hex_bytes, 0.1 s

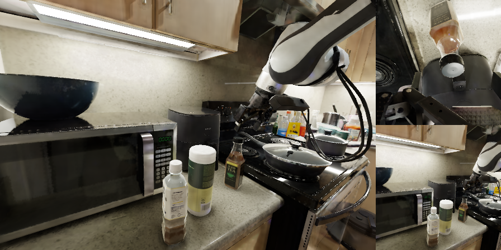R 228 130 557, -18 91 37, -91 -2 -40, 88. Camera 386, 1 21 98, 100 -5 0

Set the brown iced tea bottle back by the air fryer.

8008008008088017F9017
